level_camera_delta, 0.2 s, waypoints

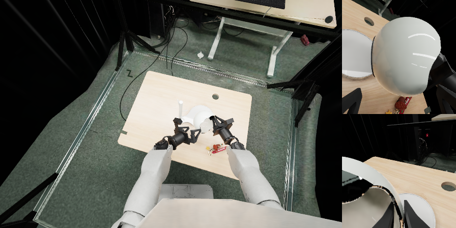R 237 899 364, -40 14 90, 91 19 37, 12. L 110 879 287, 76 34 56, 61 -68 -41, 89. Base. Camera 1064, -1 92 40, 100 1 0

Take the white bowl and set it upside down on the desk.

R500500500500500500488 L514503509501500500500
